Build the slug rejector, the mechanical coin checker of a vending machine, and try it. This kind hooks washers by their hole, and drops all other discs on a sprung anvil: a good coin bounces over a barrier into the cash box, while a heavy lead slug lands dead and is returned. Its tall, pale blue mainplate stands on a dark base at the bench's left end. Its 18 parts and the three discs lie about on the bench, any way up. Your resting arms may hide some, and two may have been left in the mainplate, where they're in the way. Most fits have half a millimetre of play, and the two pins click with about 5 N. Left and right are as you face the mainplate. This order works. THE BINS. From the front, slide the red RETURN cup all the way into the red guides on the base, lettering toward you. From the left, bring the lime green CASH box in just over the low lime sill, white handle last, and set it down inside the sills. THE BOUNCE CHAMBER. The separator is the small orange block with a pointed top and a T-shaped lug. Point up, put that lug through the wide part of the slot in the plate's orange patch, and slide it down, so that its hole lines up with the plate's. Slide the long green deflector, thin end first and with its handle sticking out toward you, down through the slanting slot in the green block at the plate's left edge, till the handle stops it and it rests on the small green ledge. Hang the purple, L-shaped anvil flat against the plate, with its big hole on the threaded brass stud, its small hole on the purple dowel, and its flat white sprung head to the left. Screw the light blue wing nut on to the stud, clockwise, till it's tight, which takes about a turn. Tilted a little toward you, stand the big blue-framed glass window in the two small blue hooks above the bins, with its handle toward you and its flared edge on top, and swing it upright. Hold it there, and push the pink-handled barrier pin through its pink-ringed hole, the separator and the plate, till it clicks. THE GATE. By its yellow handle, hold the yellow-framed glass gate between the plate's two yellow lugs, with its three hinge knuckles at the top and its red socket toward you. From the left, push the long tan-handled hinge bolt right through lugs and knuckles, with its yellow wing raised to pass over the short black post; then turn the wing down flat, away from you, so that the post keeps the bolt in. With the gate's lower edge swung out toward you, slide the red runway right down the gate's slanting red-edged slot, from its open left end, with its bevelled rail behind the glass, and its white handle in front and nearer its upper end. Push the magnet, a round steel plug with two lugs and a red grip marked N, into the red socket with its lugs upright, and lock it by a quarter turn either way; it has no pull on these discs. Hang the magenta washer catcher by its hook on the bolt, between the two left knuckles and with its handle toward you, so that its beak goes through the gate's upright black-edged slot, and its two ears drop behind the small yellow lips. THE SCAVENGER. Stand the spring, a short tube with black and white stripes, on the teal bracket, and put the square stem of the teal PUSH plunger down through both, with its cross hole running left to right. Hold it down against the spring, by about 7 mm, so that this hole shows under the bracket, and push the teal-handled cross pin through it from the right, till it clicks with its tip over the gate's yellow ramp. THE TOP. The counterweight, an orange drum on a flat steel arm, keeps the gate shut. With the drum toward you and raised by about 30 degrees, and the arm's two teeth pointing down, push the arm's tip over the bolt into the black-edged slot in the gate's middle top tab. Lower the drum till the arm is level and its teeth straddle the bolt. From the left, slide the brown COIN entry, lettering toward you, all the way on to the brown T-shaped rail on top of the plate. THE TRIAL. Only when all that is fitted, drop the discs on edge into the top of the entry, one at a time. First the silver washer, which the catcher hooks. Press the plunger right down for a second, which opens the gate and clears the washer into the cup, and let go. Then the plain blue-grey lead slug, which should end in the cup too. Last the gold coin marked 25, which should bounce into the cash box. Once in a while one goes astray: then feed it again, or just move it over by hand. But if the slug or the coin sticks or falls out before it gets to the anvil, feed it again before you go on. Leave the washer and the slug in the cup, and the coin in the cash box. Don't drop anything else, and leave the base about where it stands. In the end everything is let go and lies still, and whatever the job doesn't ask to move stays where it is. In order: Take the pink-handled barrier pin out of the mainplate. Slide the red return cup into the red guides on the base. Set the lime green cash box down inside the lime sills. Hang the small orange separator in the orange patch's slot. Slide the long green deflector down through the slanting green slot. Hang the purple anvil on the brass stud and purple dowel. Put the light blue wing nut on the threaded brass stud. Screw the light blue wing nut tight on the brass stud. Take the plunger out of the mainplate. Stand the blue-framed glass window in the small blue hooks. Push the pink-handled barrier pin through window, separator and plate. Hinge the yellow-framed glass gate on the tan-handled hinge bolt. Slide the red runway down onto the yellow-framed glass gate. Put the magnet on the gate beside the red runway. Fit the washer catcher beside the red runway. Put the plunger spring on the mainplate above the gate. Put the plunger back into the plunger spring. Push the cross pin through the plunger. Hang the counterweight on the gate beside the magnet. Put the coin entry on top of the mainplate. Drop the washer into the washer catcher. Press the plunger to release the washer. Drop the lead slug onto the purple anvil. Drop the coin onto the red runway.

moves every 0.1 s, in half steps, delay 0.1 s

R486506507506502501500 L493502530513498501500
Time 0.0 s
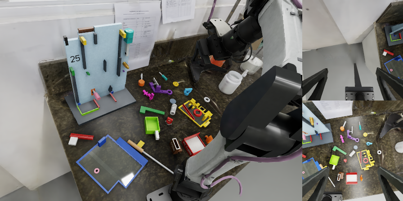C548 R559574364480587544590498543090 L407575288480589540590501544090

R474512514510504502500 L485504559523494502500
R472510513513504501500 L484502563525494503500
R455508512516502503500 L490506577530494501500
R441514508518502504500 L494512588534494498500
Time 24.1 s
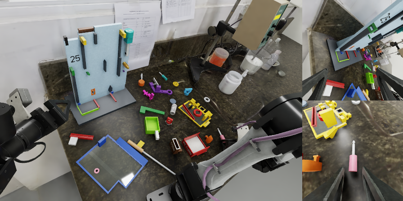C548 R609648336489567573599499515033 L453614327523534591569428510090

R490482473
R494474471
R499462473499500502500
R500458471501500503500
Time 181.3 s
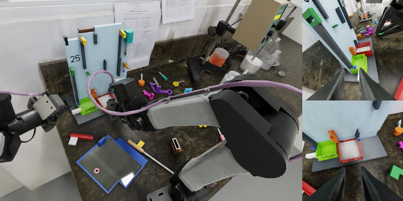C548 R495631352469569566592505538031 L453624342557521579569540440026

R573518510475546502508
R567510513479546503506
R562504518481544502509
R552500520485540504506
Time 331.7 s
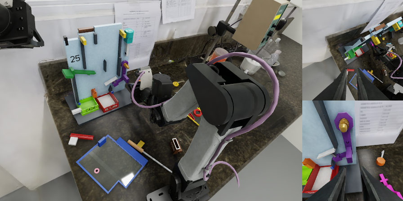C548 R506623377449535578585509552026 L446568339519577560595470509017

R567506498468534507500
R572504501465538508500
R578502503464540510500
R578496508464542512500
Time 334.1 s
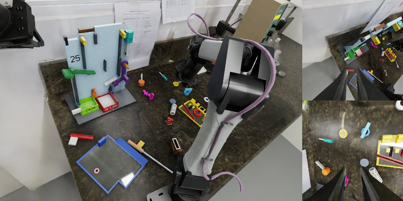C548 R561627393502595532559525423026 L446568339519577560595470509017

R554524492456540510500
R550524492458536509500
R544522487458534509500
R538520485461530508500
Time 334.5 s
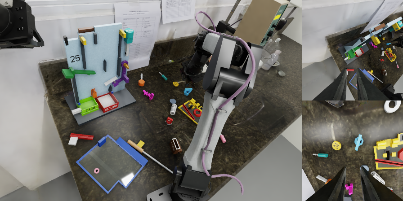C548 R569630399502599516542514410026 L446568339519577560595470509017

R534518483465528508500
R523514473471520506500
R520512472473516505500
R518510475478514505500
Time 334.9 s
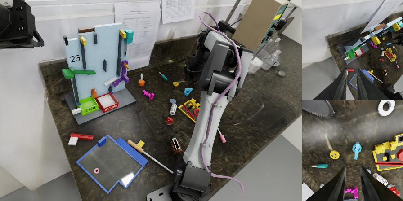C548 R572632400501600508533507406026 L446568339519577560595470509017

R517508482480512504500
R517510482483510503500
R517510483485508504500
R515508487488506503500
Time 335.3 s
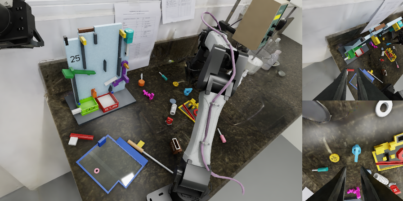C548 R574633403500600505529505404026 L446568339519577560595470509017

R516508490490506502500
R515508487490504502500
R512506484490504502500
R511506481490504502500
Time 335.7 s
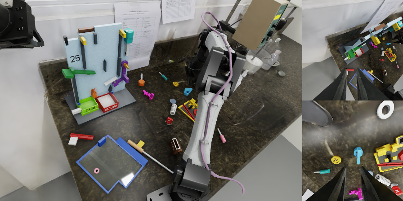C548 R574633404501600505528505404026 L446568339519577560595470509017

R510506478490502502500
R510506478490502502500
R510506478490502502500
R508506482490502502500
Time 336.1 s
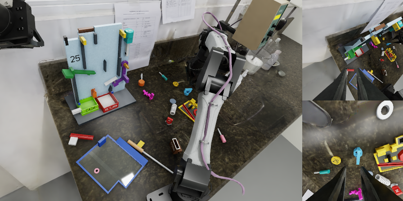C548 R575633403500600504527503404026 L446568339519577560595470509017

R503504488493500501500
R501502494
R497500496
hold
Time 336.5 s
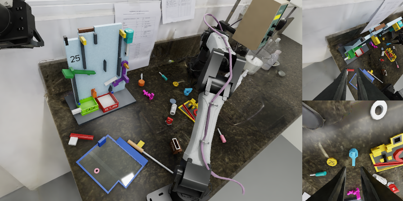C548 R576634401500600500526500404026 L446568339519577560595470509017

hold
hold
R504514511505502498500
R508528517508502497500
R509532518508504497500
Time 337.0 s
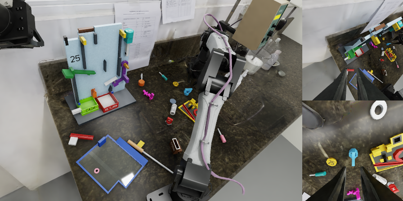C548 R576636401500600500526500404026 L446568339519577560595470509017

R508528517508502497500
R507524514508502497500
R506526507505502498500
R506520505
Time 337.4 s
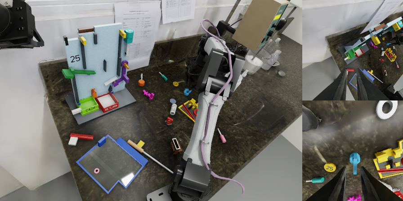C548 R576642402500600500526500404026 L446568339519577560595470509017

R507508510505502498500
R506504507505502498500
R505506503
R504512497501502498500
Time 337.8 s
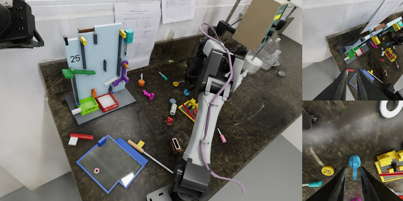C548 R576644402500600501526501404026 L446568339519577560595470509017

R504508497
R505500503
R505498503
R505496503
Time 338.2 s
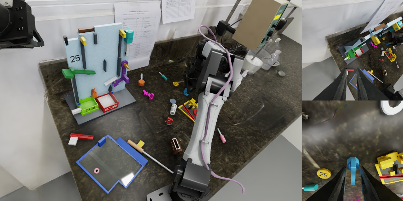C548 R576645401499600500526500404026 L446568339519577560595470509017

R505496503
R505494503
R505490504
R505488504
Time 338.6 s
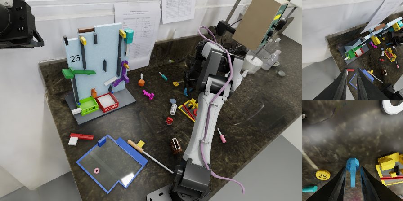C548 R576646401500600500526500404026 L446568339519577560595470509017

R505488503
R504488502
R504486502
R503486504
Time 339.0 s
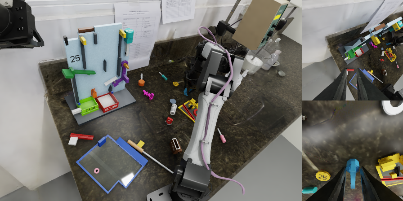C548 R576646401500600501526501403026 L446568339519577560595470509017

R501492503
hold
hold
hold
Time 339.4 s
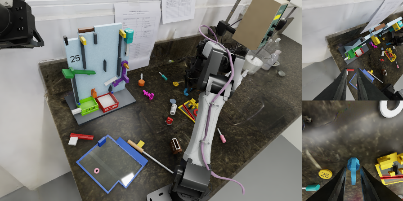C548 R576645401501600501526501403026 L446568339519577560595470509017

R500500500499500502474
R500500500499500502474
R500500500499500502491
R497500501499500502494
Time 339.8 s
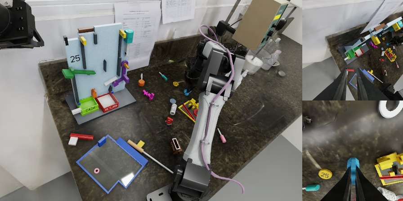C548 R577645401501600501525501403006 L446568339519577560595470509017

R497502501499500502494
R496504498497500501494
R497506496
R497508496
